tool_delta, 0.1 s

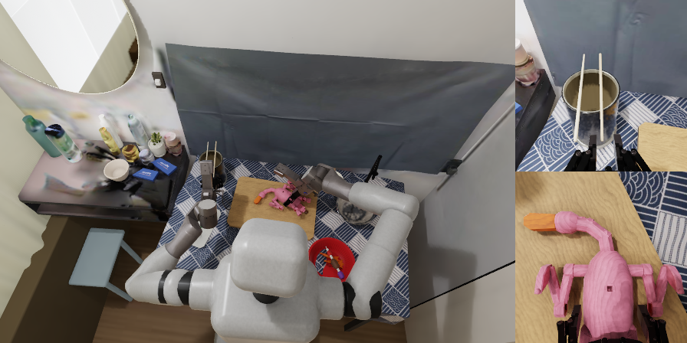R 145 1192 663, -27 94 20, 60 0 80, 69. L -182 1053 686, -2 46 89, 100 0 2, 20. Camera 1243, 0 83 56, 100 0 0

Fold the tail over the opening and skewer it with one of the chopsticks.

R500500500500500500501 L499498501501500500499
